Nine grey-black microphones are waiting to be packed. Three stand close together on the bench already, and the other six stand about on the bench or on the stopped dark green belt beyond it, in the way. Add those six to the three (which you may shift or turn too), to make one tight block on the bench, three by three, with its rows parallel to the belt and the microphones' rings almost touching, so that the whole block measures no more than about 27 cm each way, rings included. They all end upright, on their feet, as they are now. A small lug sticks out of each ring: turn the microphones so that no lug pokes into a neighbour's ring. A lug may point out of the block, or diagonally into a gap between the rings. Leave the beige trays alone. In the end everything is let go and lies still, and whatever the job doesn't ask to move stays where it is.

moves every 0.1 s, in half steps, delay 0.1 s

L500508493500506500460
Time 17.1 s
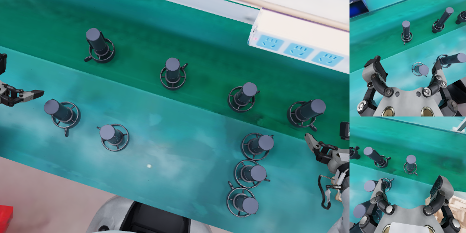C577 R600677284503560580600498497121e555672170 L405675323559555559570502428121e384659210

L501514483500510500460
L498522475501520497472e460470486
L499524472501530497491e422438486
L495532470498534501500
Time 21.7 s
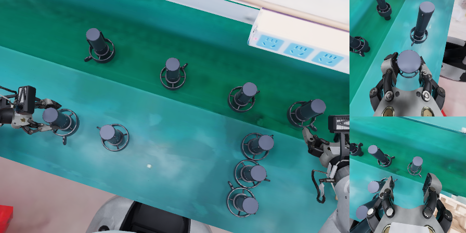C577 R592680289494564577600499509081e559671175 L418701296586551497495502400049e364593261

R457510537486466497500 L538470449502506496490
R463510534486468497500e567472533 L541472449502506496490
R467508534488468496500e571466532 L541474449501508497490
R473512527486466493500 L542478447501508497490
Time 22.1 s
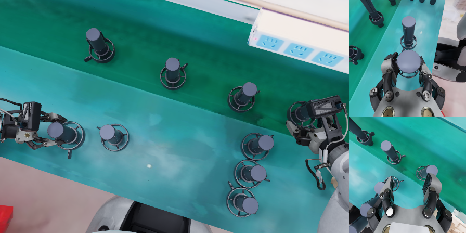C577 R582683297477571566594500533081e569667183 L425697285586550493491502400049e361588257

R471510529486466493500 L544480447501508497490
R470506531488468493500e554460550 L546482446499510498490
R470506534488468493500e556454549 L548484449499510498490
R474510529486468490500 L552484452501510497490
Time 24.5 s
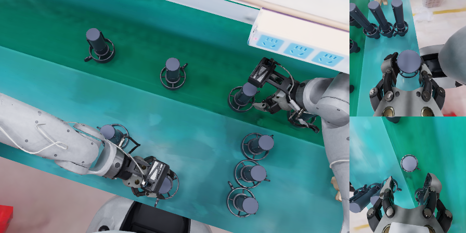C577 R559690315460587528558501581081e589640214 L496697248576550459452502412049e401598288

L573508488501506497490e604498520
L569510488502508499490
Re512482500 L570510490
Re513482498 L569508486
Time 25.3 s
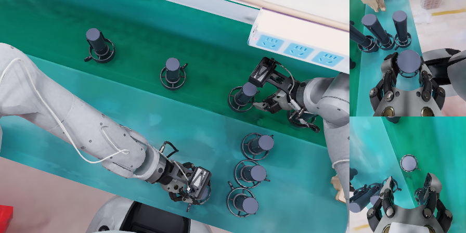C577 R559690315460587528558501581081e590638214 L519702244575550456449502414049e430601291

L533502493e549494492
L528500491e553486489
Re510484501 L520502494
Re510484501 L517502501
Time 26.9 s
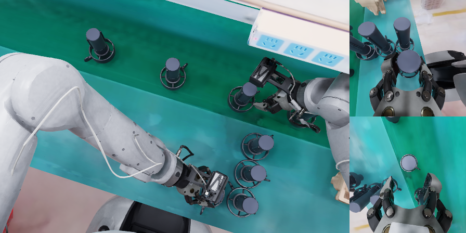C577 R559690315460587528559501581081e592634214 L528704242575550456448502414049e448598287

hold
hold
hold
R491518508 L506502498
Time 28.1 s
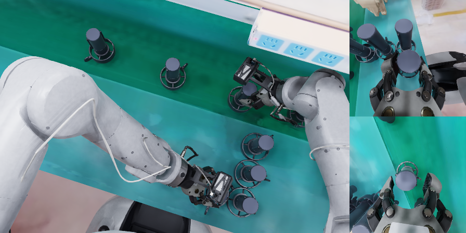C577 R552705322460587528559501581081e584639221 L531706241576549457449502414049e454598284

R493510500500500500460e500492507 L494506499501502502521
R497506499500500500460e503490505 L497504502501502502521
R504502499499500498460 L497504499501502502516
R503500501500500500474 L496506501
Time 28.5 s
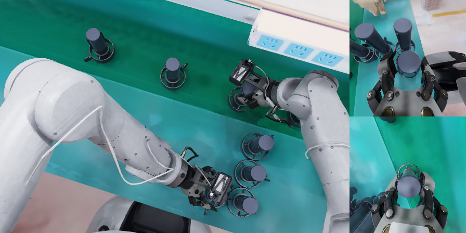C577 R551707321459587528559501581052e584638222 L531706241575549456448502415068e456598283

R501500502500500500474 L496504501
R501500502500500500474 L497504499
hold
R499490498 L492492505
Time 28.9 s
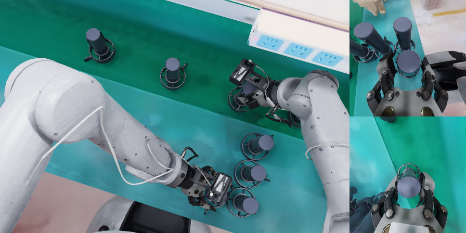C577 R551707321459587528559501581052e584638222 L531706241575550456448503415068e456597283

R497480495 L485484510
R485468481 L469476522500496500500
R476460470 L456472531500494500500
R469466456501496502490 L450474540500490500500
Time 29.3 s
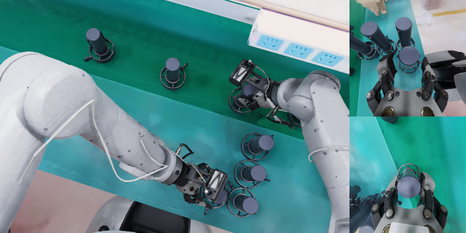C577 R549702318460587528559501581052e587638219 L525702245575550457449503414068e452593285

R466476448 L449476543500488500500
R464480445500494500490 L449480546500486500512
R461482444501492502490 L448482548500484500512
R461486444501494502490 L448484548500484500507
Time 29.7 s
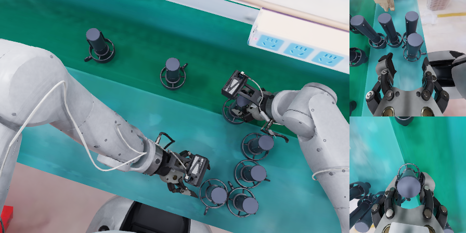C577 R542698308459587527556501583052e592638211 L515698254579550465458503409078e443587287

R460490442498494501490 L449486550500484500500
R460492442498494501490 L452486551500482500500
R458494444501494502490 L453488552500480500500
R461500440 L453488552500480500500
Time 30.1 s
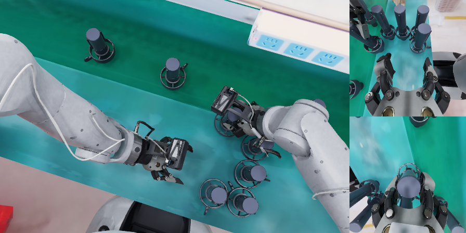C577 R535696297459587526554501584052e595638205 L505695265583549475470503405079e434583289

R462504439498494501490 L452490555500480500500
R468510437 L452490555498478501500
R477514436e507512455 L454492554498478501500e436492501
R486518431e508508447 L457492554500478500500e433494500
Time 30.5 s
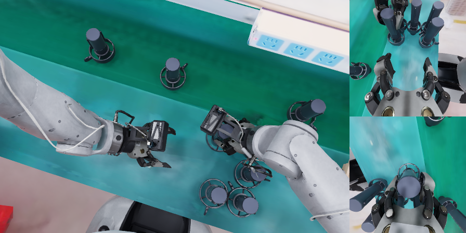C577 R529698285458587525552501585052e597638198 L496694276586550487484503401079e424581289

R488516431 L456492557500476500500
R495514441 L456492557500476500500
R499512448 L456492557499476498500
R498508468 L458494556499476498500
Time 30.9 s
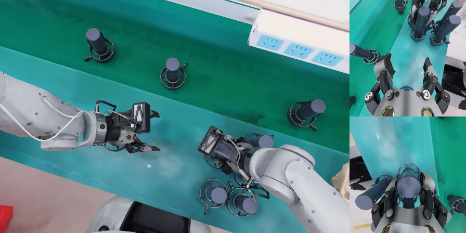C577 R528700274458587525552501585052e599638190 L487692288587550502501503400079e413580288

R497502485 L457496559500476500500
R496498498 L458494561500476500500e447498489
R496498498 L458494561500476500500e444500487
R494498499 L459494562502476499500
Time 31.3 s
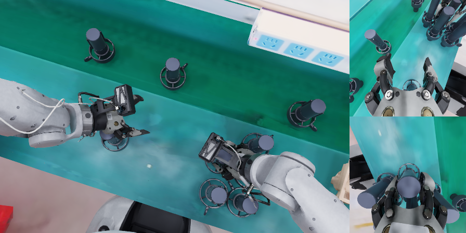C577 R528701272458587524552501585052e599637188 L478692300585550516518502402079e404579287

R494498499 L459494562502476499500
L458498561500476500500
L458498561500476500500
L458498561500478500500
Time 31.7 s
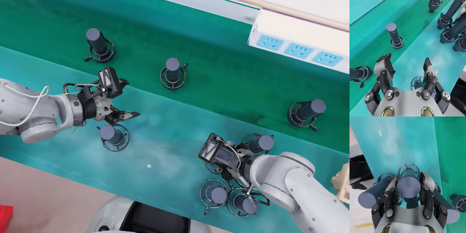C577 R528701272458587524552502585052e599637188 L471691311582550529532503405079e398579285

L458498561500478500500e460508486
L459498562500478500500e460510486
L462496563502478499500
L461496561502478499500
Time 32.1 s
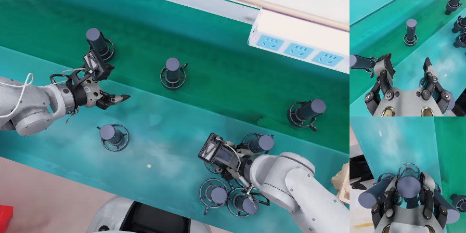C577 R528701272458587524552502586052e599637188 L462691323576550541547503412079e392580282

L460498560502478499500
L460500560502480499500
L459502558500482500500
L458504556499482498500e477516491
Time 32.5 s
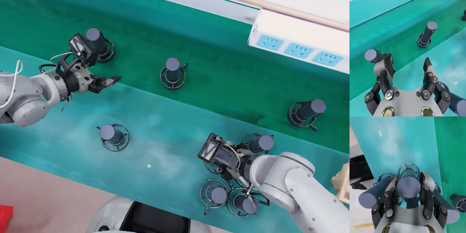C577 R528701272458587524552502586052e599637188 L452691337568550554560503420079e388582281

L458504556499482498500e476518492
L455504556500484500500
L458504553500486500500
L474504534500490500500
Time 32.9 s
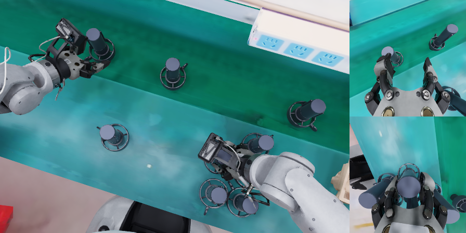C577 R528701272458587524552502586052e599637188 L444692347562550560568503427079e385584280

L476504525500492500500
L474504526499492498500
L474504529500492500500
L481504522
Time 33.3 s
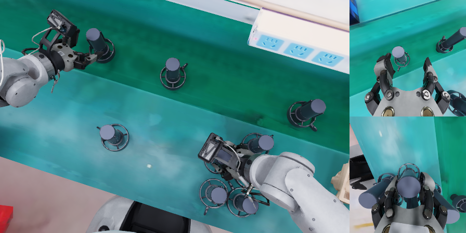C577 R528701272458587524552502586052e599637188 L438692354558550564573503431079e385586280

L485502517500496500500e491510497
L487502513e491510497
L488502510
L491504508
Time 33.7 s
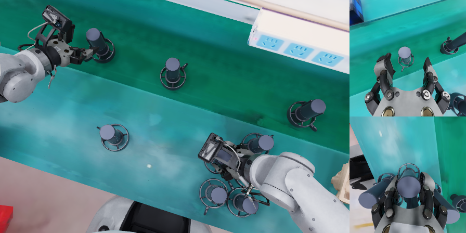C577 R528701272458587524552502586052e599637188 L435692357557550565574503433079e384587280

L491504508499498498500
L491502508
L491502508500496500500
L493502507
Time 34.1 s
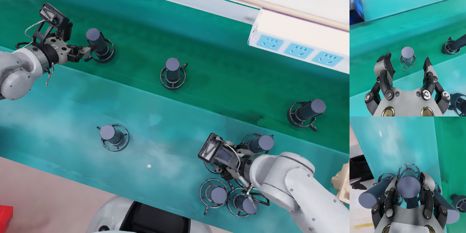C577 R528701272458587524552502586052e599637188 L433693358556550566575503434079e384588280

hold
hold
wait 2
R506502491 L507518507
R511506483 L515536516
